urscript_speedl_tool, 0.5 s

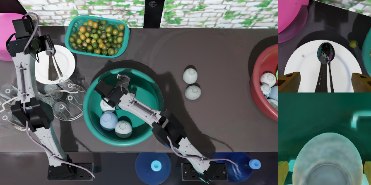R -92 1053 347, 5 90 43, 96 7 -27, 93. L -456 884 537, -17 82 55, 95 0 31, 62. Camera 1084, 0 95 32, 100 0 0

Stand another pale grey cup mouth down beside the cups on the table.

speedl(in_tool([0.000, 0.000, 0.000, 0.00, 0.00, 0.00]), a=5) # right
rq_move(0) # right
speedl(in_tool([0.001, 0.001, 0.000, -0.01, 0.00, 0.00]), a=5) # left
rq_move(86) # left
